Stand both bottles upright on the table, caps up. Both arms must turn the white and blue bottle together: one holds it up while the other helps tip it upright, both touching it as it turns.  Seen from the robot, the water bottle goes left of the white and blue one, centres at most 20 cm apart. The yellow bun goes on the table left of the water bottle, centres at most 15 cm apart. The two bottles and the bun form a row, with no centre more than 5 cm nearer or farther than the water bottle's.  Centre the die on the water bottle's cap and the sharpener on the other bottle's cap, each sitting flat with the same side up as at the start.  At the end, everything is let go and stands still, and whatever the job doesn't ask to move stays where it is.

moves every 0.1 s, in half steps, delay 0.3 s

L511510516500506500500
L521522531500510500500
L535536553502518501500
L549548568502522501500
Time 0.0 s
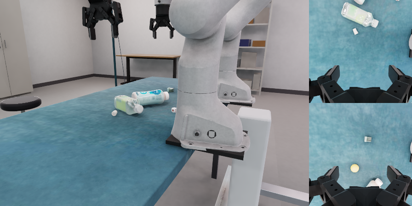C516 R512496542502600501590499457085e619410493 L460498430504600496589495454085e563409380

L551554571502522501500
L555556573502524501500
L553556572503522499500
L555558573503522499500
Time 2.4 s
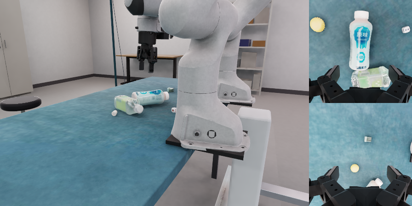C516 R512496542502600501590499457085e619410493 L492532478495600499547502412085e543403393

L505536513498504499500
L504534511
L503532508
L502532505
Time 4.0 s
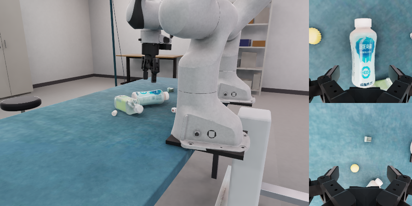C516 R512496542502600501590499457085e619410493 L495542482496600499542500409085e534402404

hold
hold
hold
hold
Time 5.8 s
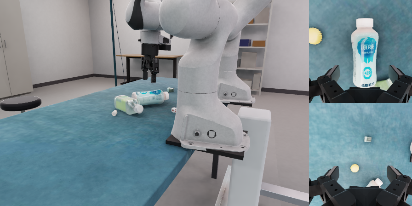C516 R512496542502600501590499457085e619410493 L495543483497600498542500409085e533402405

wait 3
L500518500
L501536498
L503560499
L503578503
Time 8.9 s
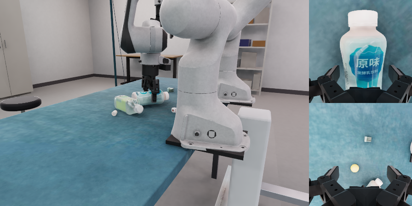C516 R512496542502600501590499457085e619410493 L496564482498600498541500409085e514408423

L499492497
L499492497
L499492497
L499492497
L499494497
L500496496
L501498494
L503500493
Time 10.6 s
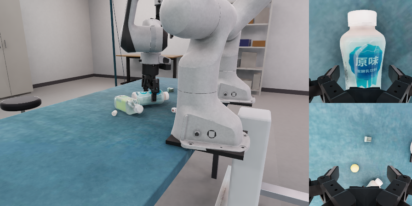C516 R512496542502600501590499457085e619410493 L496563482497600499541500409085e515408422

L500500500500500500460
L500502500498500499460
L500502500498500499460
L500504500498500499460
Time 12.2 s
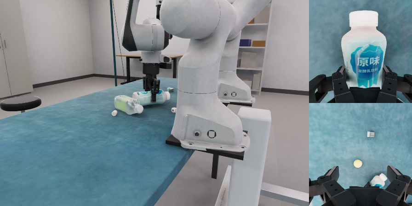C516 R511496544495600493589501455085e619410494 L497563481498600496542497409053e516407421

R472534509470504519500 L468422571509488504490
R470532508467504520500 L471436579508486501490
R473526507472504518500 L476450574507486499490
R474528515470504519500 L474454587505484498490
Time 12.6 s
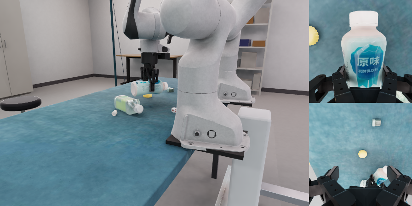C516 R508502549481594471587503450085e615407502 L494551487497600495548497412053e523405415

R470530517469504521500 L473460595505482498490
R470526517472504518500 L477470591505484498490
R471530522472504518500 L474472598505484498490
R470530524470504519500 L470474603505484498490
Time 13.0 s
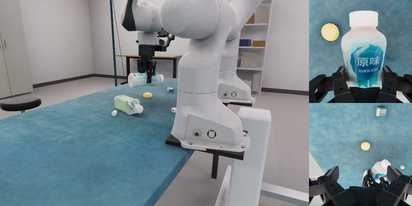C516 R506506550470586458585504447085e612406507 L490543495496600496554499416053e524404415

R471526520473502516500 L471476594503486499490
R474528524470502517500 L469472600504486500490
R472528523468504518500 L467470604504486500490
R475526522471502516500 L471472594504488500490
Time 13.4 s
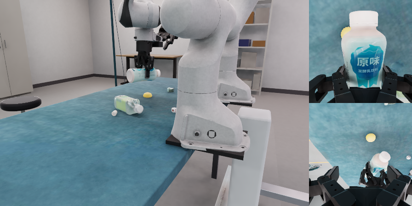C516 R503509552460575448583505444085e606404514 L487539506497600496561499421053e520406419

R475530526471502516500 L467468599504488502490
R473532525471502516500 L467468599504488502490
R473530525474502515500 L467470593504488502490
R475534526476502515500 L467472588504488502490
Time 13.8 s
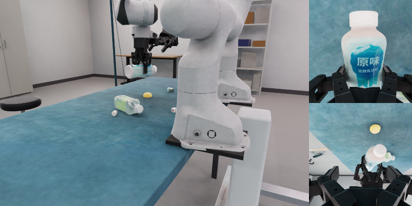C516 R501512555451562438580504441085e596403520 L484536517498600496567498425053e515409424

R476534524478502514500 L469476578504490502490
R479532523481502513500 L473478571504492502490
R481530522484502511500 L476480564504494502490
R487522520488502508500 L482482551504496502490
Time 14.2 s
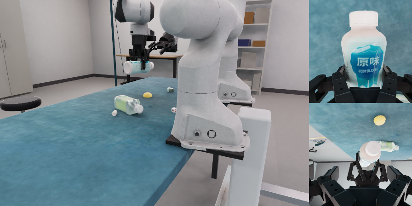C516 R499514557445547431579502438085e581404525 L481533527498600496571498430053e511412429

R489518519487502510500 L482482545
R489514519486502511500 L484482541503496503490
R487514518486504511500 L485482539503496503490
R487520518486504511500 L484480541505496504490
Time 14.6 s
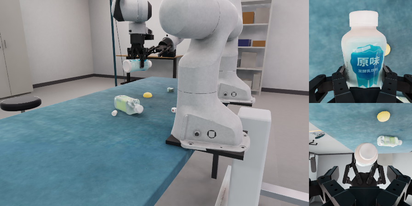C516 R497518559442539428578501437085e567407529 L478531533499600496574498433053e508415433

R486522518484502511500 L484480541
R487522514487502510500 L485482539
R488520512490500507500 L487484534
R490516509496500505500 L488486527
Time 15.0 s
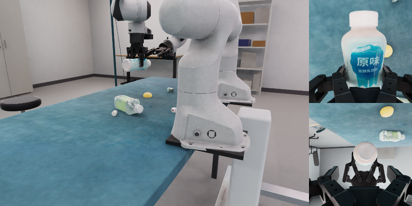C516 R496518560439530427577500436085e559410532 L478530536499600495576498435053e507416435

R490508507 L489488524
R490502507 L490488522
R491500505 L491486520
R494502504 L491486520
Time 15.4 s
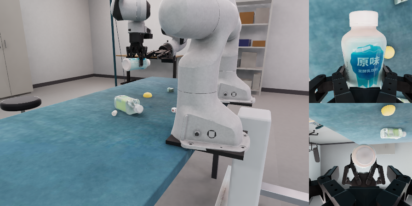C516 R495521561438526426576498436085e554413535 L477530537499600496576498435053e507417435

R497506503 L494486519
R499506502 L496492514
R500504500 L497498507
hold
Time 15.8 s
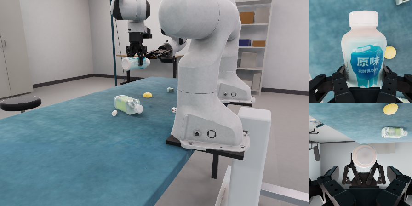C516 R494520562438525426576500435085e553414535 L476529539498600497576499435053e507417436

hold
hold
hold
hold
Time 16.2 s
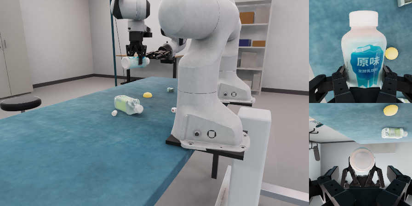C516 R494521562438525426576499436085e552414536 L476528540497600497576500435053e507417436

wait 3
R489502486
R477508472
R465514456
R460518447
R463522446
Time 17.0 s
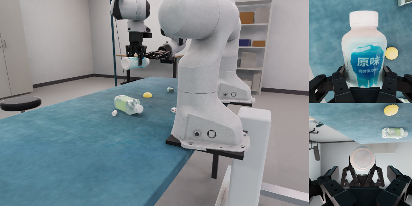C516 R494521562438524426576500436085e552414535 L476529540497600497576500435053e507417436

R475516458
R482514466
R486510472
R487508475
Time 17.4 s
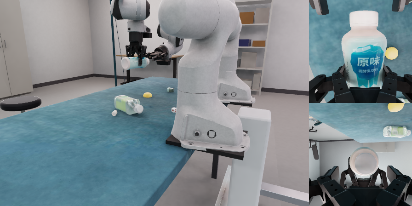C516 R488523556438523425577500436085e550415534 L476529540497600497576500435054e507417436

R487508475
R490506478
R490506478
R490504478
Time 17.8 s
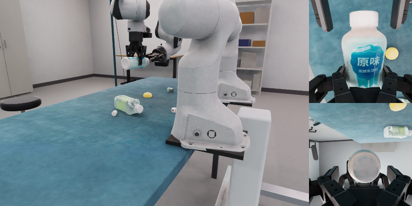C516 R485524553438523425577499436085e549415533 L476529540497600497576500435054e507417436

R491506476
R492504479
R497502483
R499500487
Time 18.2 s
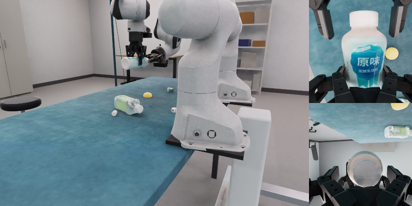C516 R483525551438523425577499436085e549415532 L476529540497600497576500435054e507417436

R500500489
R502500490
R502500490
R502498490
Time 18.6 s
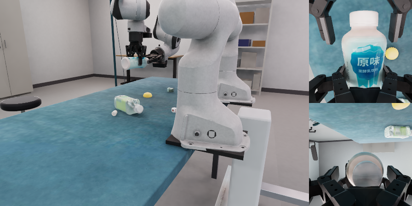C516 R482526549438523425577499437085e548415532 L476529540497600497576500435054e507417436

R501496492
R500496496
hold
hold
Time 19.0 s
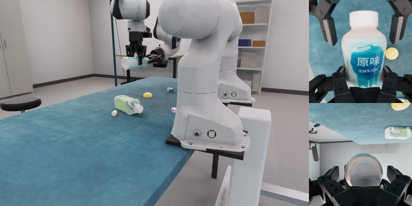C516 R482526548438524426577499436085e549414531 L476528540497600498576500435054e507417436

R500502504
R500504504
R500504504498500499460
R500504504498500499460
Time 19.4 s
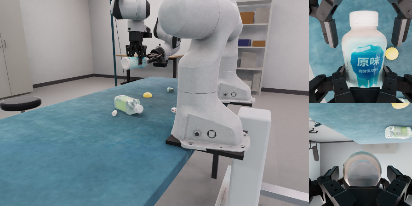C516 R482525548437525426576500435085e551413531 L476528540497600498576500435054e507417436

R500504504498500499460
R500504504498500499460
R501504503498500499460
R501504503498500499460
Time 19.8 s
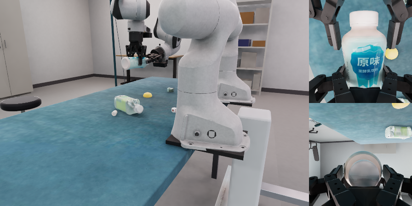C516 R482525548437524426576500435065e551413531 L476529540497600497576500435054e507417436

R501504503498500499460
R501504503498500499460
R501504503
R499504502
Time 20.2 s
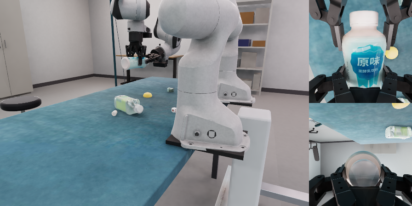C516 R482525548437524426576500435056e551413531 L475529540497600497576500435054e507417436

R498504504
R498502504
R498498504512502488490 L502500505512500488490
R500494504524504476490 L504500506522502475490
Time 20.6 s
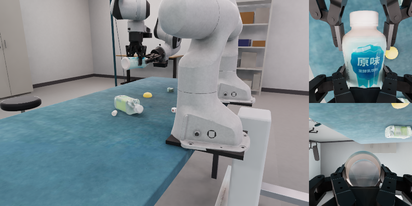C516 R483525548437524426576500435056e551413531 L476529540497600497576500435053e507417436

R500492500534504463490 L506504505532504464490
R502486496539506456490 L508500501537506457490
R505482494544508456490 L511498500538508458490
R510482493544510456490 L517496501538508458490
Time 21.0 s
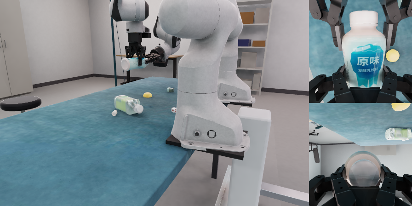C516 R482526549438530427576499435056e553412529 L475530541503600503576500434053e505417435

R512488492544510456490 L521500503538510460490
R511492494543510458490 L521504503538510460490
R511498496545510459490 L519510506540510459490
R507504499545510459490 L517514510542510460490
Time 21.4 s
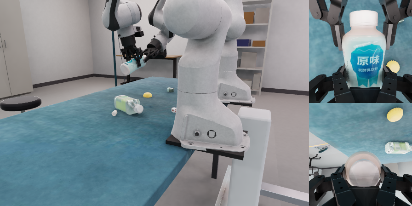C516 R481524548446555436574495433056e568405523 L475531541524595522574497433053e500417430

R506508501547510458490 L516518514543510458490
R503510503547510459490 L514520517543510458490
R502512505547510459490 L514520517545510459490
R500512504546508461490 L513518519546510455490
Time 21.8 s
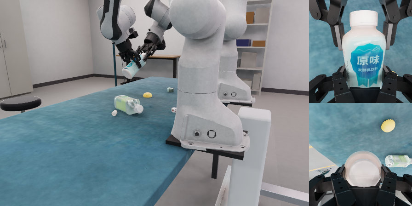C516 R481524546459576450571493430056e580403520 L476532540542583537572495430053e493419426

R498512505547508464490 L513518521547510453490
R496512509546508466490 L511518525550510452490
R492516512546506466490 L507520527550508452490
R487520514546504466490 L504522530551506450490
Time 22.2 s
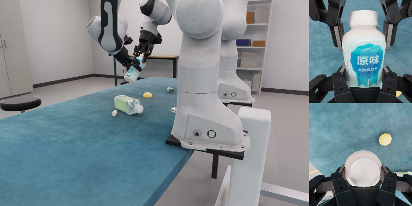C516 R480526543478592468568491427056e580402517 L477537539557566549569495427053e482425423

R484524512547502464490 L500526530551504448490
R481528513545500463490 L500526529550504446490
R481526513541498466490 L499524528547502449490
R481524513537496471490 L497520527543500453490
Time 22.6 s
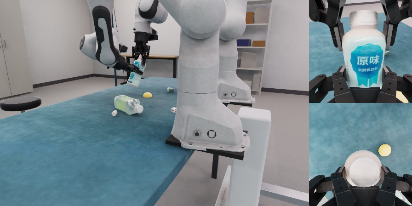C516 R480530541496599488562493422056e576403515 L479541540570545556563496423053e469437420

R481518513530496476490 L495514526538500458490
R484510512525496483490 L495504522531500466490
R486504511517494490490 L494500517524500476490
R489504510512494497490 L493500515517498481490
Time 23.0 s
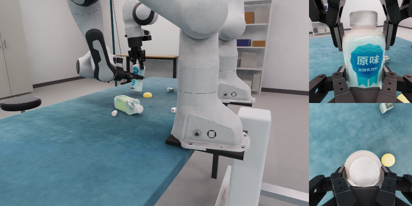C516 R479535541514599505559496419056e565404513 L480546541578521559561499421053e459453419

R492500508508494501490 L495496511515500487490
R495502506507496503490 L498500510512500488490
R495506506507496503490 L499504508512500488490
R495506506507496503490 L499504508512500488490
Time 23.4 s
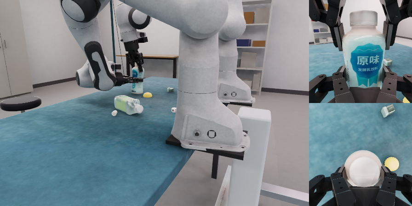C516 R478538541521597511559496419056e559406513 L480549542579511561561499421053e456462419

R495506506507496503490 L499504508511500490490
R495506506507496503490 L499504508511500490490
R497506507507494503490 L499504508511500490490
R497506507507494503490 L499504508511500490490
